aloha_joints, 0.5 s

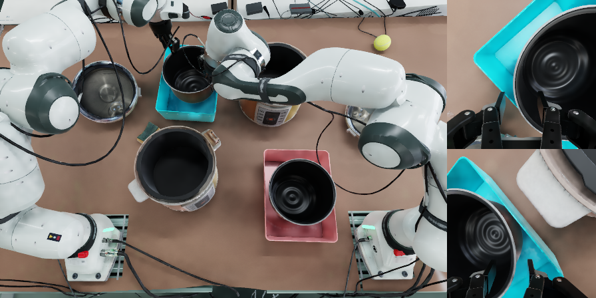R joints 43 43 8 -74 -10 131 100, 532 88 193, 19 17 -97, -70 -67 -26, 44. L joints -12 39 -12 -78 6 116 20, 679 249 190, 0 -4 -100, -70 -71 3, 45. Camera -35 32 1047, 33 1 -94, -1 -100 -2
[-0.212, 0.673, -0.206, -1.355, 0.107, 2.030, 0.345, 0.51, 0.757, 0.743, 0.142, -1.288, -0.172, 2.288, 1.750, 0.50]

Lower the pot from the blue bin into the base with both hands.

[-0.235, 0.738, -0.198, -1.236, 0.139, 1.958, 0.362, 0.51, 0.757, 0.743, 0.142, -1.288, -0.172, 2.288, 1.750, 0.50]
